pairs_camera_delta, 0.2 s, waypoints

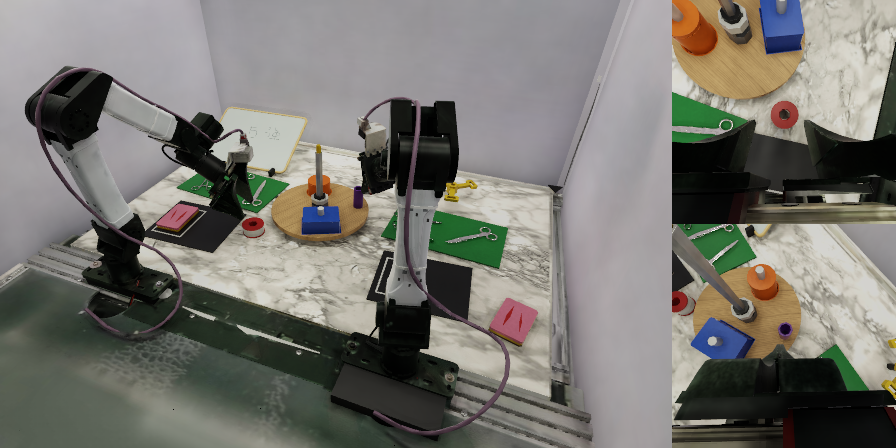R 72 -92 1074, -47 0 88, 83 -33 44, 0. L -227 -49 1071, 79 54 28, -9 56 -82, 81. Camera 673, 0 -80 -59

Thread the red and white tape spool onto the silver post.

R: position x=+0 y=+5 z=+2 rotation rx=-0.8 ry=-0.1 rz=+0.0 | L: position x=-13 y=+11 z=+8 rotation rx=+4.6 ry=-1.8 rz=+0.9 grip=+1
